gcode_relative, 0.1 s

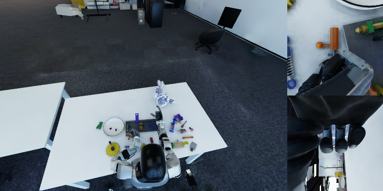R 485 -80 98, 53 81 25, -84 55 1, 86, tips -4 -46 137, -5 -152 128, 13 -77 86, 28 -80 86, 39 -82 70. L 291 104 5, 10 31 -94, 98 -18 4, 13, tips 9 79 131, 5 105 130, 10 78 85, 25 81 82, 38 84 71. Camera -129 50 1011, 66 -4 -75, -4 -100 2

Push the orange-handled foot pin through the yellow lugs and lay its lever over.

T2 G91 G1 X0.3 Y0.2 Z0.2 A0.0 B0.0 C0.0 S0.0
